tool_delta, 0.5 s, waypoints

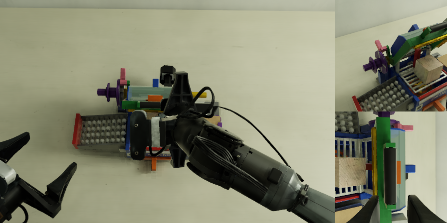R 21 584 270, -25 74 62, 1 -64 77, 26. L -188 581 179, 48 35 81, 86 1 -52, 99. Camera 849, 3 91 42, 100 -4 0

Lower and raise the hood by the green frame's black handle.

R500500500500500500499 L505500498500503499501
